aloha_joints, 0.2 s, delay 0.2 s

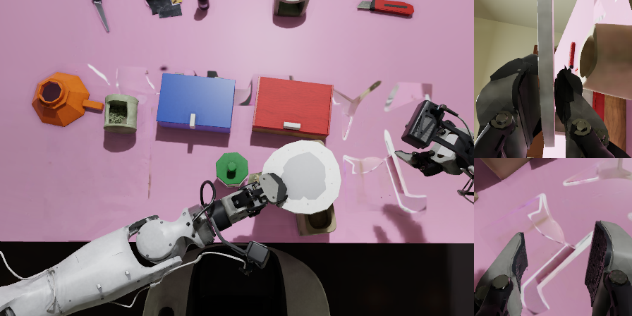R joints -80 -23 85 -105 -22 -45 57, 395 -304 184, 29 54 -79, 88 -48 0, 45. L joints 67 -58 -19 -94 141 22 6, 311 -76 142, 44 -90 0, -20 -10 -97, 7. Camera 229 3 925, 17 0 -98, 2 -100 0
[1.175, -1.009, -0.336, -1.635, 2.465, 0.388, 0.101, 0.06, -1.395, -0.408, 1.476, -1.834, -0.387, -0.787, 0.998, 0.37]

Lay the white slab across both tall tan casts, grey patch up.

[1.105, -1.114, -0.288, -1.475, 2.667, 0.444, 0.119, 0.00, -1.395, -0.408, 1.476, -1.834, -0.387, -0.787, 0.998, 0.37]
